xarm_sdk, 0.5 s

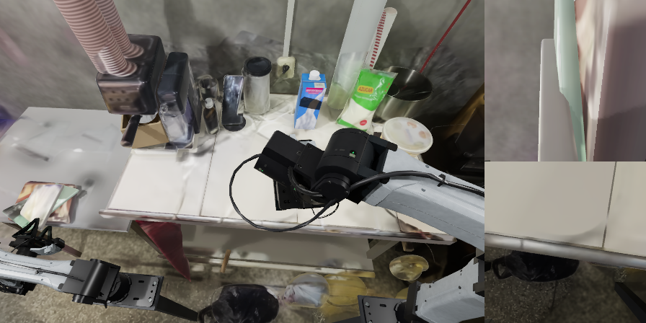R 191 -73 385, 41 7 -91, 16 -99 -1, 63. L 186 779 40, 99 9 -5, -4 -4 -100, 62. Camera -77 -1 868, 58 9 -81, 9 -99 -4
right.set_servo_cartesian([190.6, -73.2, 384.9, -179.7, -24.6, 9.3])
right.set_gripper_position(544)
left.set_servo_cartesian([185.8, 779.1, 39.6, -92.7, -1.9, -84.7])
left.set_gripper_position(533)

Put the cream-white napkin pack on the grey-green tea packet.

right.set_servo_cartesian([190.7, -73.1, 384.9, -179.6, -24.6, 9.3])
right.set_gripper_position(538)
left.set_servo_cartesian([125.7, 780.2, 60.2, -92.5, -2.2, -74.9])
left.set_gripper_position(539)
